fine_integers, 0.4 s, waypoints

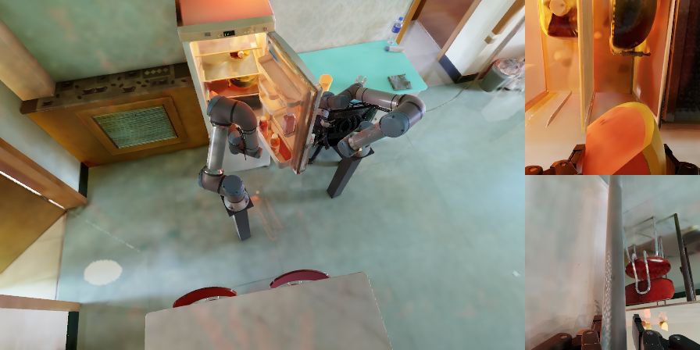R 68 -91 179, -59 64 -50, -74 -67 1, 33. L 578 318 192, 100 1 -7, -7 1 -100, 76. Camera -668 588 1579, 42 -20 -88, -43 -90 0
6841,-9081,17896,-22162,9803,12799,3333,57819,31814,19203,-12615,12568,-11559,7598

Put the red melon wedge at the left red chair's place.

6842,-9084,17904,-22164,9801,12794,3347,47119,35921,25926,-12983,10669,-10586,7521
